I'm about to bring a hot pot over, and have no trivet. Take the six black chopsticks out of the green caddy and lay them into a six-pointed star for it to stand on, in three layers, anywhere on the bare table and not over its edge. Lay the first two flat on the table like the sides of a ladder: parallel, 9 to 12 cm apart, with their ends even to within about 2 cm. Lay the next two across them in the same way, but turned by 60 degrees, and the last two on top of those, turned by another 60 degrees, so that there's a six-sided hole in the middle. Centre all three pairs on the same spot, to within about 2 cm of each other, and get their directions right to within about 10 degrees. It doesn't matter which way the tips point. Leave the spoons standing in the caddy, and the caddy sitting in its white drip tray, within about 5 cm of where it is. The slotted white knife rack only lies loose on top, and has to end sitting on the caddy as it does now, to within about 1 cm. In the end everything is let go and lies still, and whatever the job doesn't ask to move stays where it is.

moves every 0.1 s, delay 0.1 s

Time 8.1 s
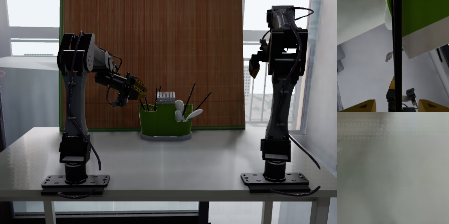C515 R594550556498590544600502500093 L478568575593537506510459591028

L500500500500500500471
L500500500500500500471
L500500500500500500491
L500500500500500500495
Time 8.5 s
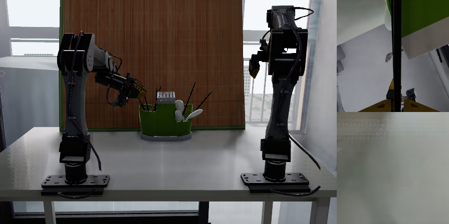C515 R594550556498590544600502500093 L478568575593537506510459591006

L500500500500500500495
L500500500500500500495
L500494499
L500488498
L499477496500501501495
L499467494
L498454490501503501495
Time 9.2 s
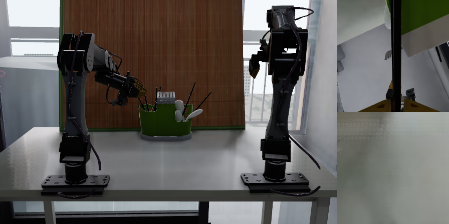C515 R594550556498590544600502500093 L478564575592538506510459591006

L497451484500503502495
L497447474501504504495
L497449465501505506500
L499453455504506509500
